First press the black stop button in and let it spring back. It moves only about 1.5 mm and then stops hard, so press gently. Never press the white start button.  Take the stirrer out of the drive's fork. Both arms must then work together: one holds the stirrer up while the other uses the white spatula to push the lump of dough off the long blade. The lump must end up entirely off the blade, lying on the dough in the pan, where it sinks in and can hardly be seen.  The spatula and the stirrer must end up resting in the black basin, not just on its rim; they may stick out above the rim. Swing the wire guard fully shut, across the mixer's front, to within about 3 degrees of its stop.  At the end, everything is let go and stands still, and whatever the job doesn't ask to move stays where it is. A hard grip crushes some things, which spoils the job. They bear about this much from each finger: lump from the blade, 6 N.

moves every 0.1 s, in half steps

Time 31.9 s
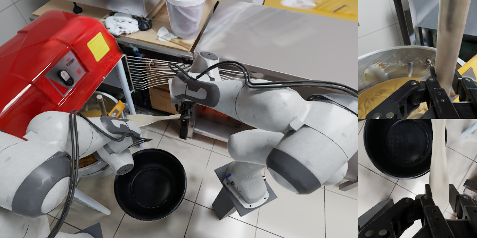C555 R497701388473596494488503599028e562587295 L403704395454521586589517543024e418587281

R475574504503492497490 L511448500
R466574504e463472582 L510450502500506500490
R454572508e459472598 L511452504497506497490
R443574511 L512452507495508496490
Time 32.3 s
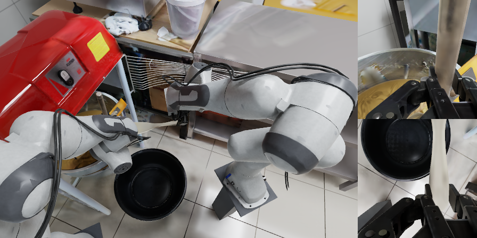C555 R493711387475597493485503599028e559583305 L405700395457523587590515540024e412585278

R433562513 L511452506495508496490
R430546516 L509454505497506497490
R429532518 L505460504499504497490
R435522519 L503466503498504499490
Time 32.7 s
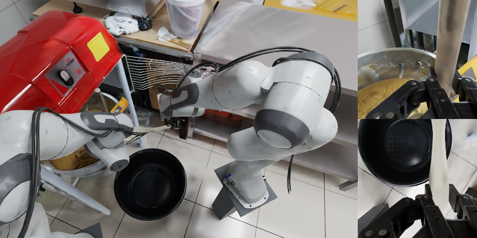C555 R485718386474596493483503599028e555581318 L407697395461527588592512537024e407583276

R446516518 L502470505
R461512519 L500472506
R467506520 L500472506499502502490
R470504519 L499474508
